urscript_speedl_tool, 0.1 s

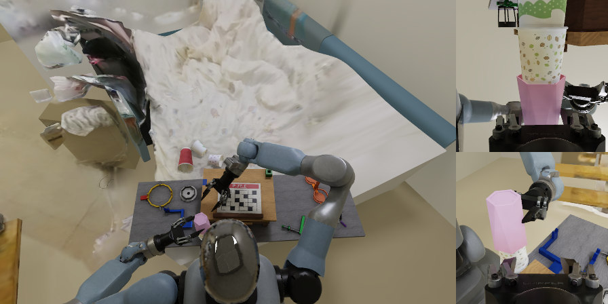R -107 1034 422, -60 59 -55, -67 2 75, 69. L -130 1007 334, 90 -26 35, -36 1 93, 58. Camera 1296, -1 83 56, 100 2 0

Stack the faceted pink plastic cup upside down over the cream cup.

speedl(in_tool([0.000, 0.000, 0.000, 0.00, 0.00, 0.00]), a=5) # right
rq_move(85) # right
speedl(in_tool([0.062, -0.003, -0.016, 0.00, 0.00, 0.00]), a=5) # left
rq_move(128) # left
